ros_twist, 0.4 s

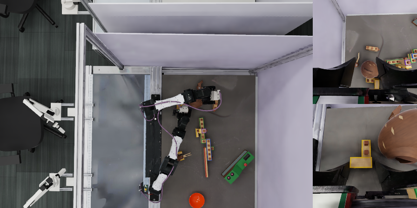R 198 304 19, 5 86 -51, 100 -6 0, 81. L 386 386 228, 81 0 -58, 0 -100 0, 67. Camera 56 289 2009, -3 2 -100, 100 1 -3

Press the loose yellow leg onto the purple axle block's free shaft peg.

right_twist: {linear: {x: 0.000, y: 0.001, z: 0.002}, angular: {x: 0.00, y: 0.00, z: 0.00}}
right_gripper: {position: 0.081}
left_twist: {linear: {x: 0.000, y: 0.000, z: 0.000}, angular: {x: 0.00, y: 0.00, z: 0.00}}
left_gripper: {position: 0.067}
